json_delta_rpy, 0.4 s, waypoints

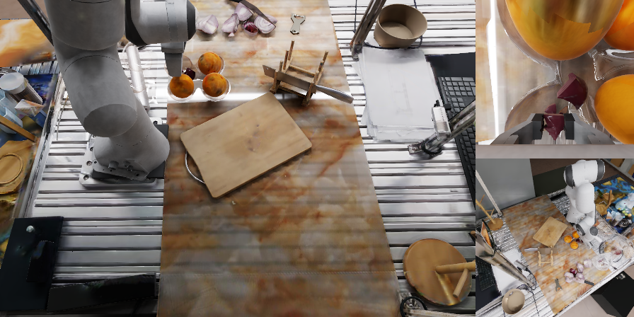R 295 -79 43, -18 8 -98, -98 -5 18, 23. Camera -375 -280 827, 40 1 -92, 0 -100 -1

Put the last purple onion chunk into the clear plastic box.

{"arm": {"position": {"x": 0.7, "y": 0.0, "z": 0.1}, "rotation": {"roll": -0.1, "pitch": -0.1, "yaw": 0.0}, "grip": 0.49}}
